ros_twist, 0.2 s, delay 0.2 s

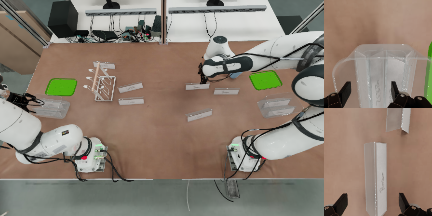R 496 -267 105, -1 1 -100, -100 -6 1, 88. L 278 946 85, -2 -20 -98, 99 -13 0, 72. Camera -53 22 936, 35 1 -94, -1 -100 -1

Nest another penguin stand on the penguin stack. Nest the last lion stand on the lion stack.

right_twist: {linear: {x: 0.000, y: 0.000, z: 0.000}, angular: {x: 0.00, y: 0.00, z: 0.00}}
right_gripper: {position: 0.089}
left_twist: {linear: {x: 0.001, y: -0.005, z: 0.021}, angular: {x: 0.01, y: -0.01, z: -0.03}}
left_gripper: {position: 0.070}
